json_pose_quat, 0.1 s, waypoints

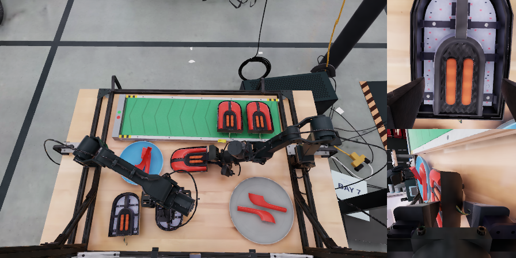R -1 -46 49, 1 86 -51, -1 -51 -86, 42. L -182 103 87, -3 0 -100, 0 100 0, 70. Camera -299 3 1034, 41 1 -91, 1 -100 0
{"right": {"position": [-0.001, -0.046, 0.049], "rotation": [0.496, -0.868, 0.004, -0.001], "gripper": 0.042}, "left": {"position": [-0.182, 0.103, 0.087], "rotation": [0.014, 0.000, -1.000, 0.000], "gripper": 0.070}}

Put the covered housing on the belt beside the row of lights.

{"right": {"position": [-0.002, -0.046, 0.065], "rotation": [0.517, -0.856, 0.004, -0.001], "gripper": 0.000}, "left": {"position": [-0.182, 0.104, 0.087], "rotation": [0.013, -0.002, -1.000, 0.003], "gripper": 0.071}}
